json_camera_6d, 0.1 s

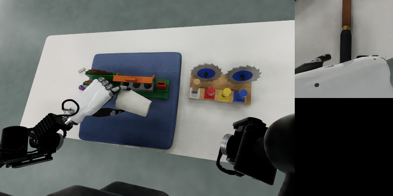R 353 194 609, 18 -13 97, 83 55 -8, 47, tips -36 110 224, -29 173 204, -40 120 159, -60 125 150, -80 130 142. L -69 5 554, 90 8 42, 28 -86 -43, 68, tips 35 99 227, 28 184 205, 41 123 159, 61 128 151, 82 135 145. Camera 745, -20 -25 -95
{"right": {"position": [0.353, 0.194, 0.609], "rotation": [0.524, -0.826, -0.209, 0.832, 0.549, -0.082], "gripper": 0.047, "thumb": [-0.036, 0.110, 0.224], "index": [-0.029, 0.173, 0.204], "middle": [-0.040, 0.120, 0.159], "ring": [-0.060, 0.125, 0.150], "little": [-0.080, 0.130, 0.142]}, "left": {"position": [-0.069, 0.005, 0.554], "rotation": [-0.324, -0.509, 0.797, 0.277, -0.857, -0.435], "gripper": 0.068, "thumb": [0.035, 0.099, 0.227], "index": [0.028, 0.184, 0.205], "middle": [0.041, 0.123, 0.159], "ring": [0.061, 0.128, 0.151], "little": [0.082, 0.135, 0.145]}}

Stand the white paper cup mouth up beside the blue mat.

{"right": {"position": [0.357, 0.191, 0.613], "rotation": [0.523, -0.819, -0.237, 0.825, 0.556, -0.100], "gripper": 0.044, "thumb": [-0.036, 0.110, 0.224], "index": [-0.029, 0.173, 0.204], "middle": [-0.040, 0.120, 0.159], "ring": [-0.060, 0.125, 0.150], "little": [-0.080, 0.130, 0.142]}, "left": {"position": [-0.069, 0.005, 0.554], "rotation": [-0.324, -0.509, 0.797, 0.277, -0.857, -0.435], "gripper": 0.067, "thumb": [0.035, 0.099, 0.227], "index": [0.028, 0.184, 0.205], "middle": [0.041, 0.123, 0.159], "ring": [0.061, 0.128, 0.151], "little": [0.082, 0.135, 0.145]}}
